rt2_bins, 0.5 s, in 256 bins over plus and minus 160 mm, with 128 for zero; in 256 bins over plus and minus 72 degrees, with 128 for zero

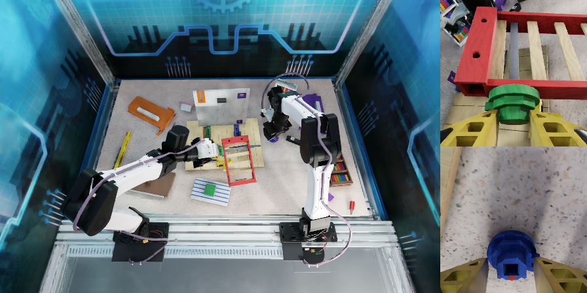R 405 -222 28, 1 1 -100, 46 -89 0, 32. L 268 27 136, 30 -82 -49, -94 -16 -31, 21. Camera -152 -7 942, 48 2 -88, 0 -100 -2

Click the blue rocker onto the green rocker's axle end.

0 129 127 128 128 128 128 255 128 128 128 128 128 128 255
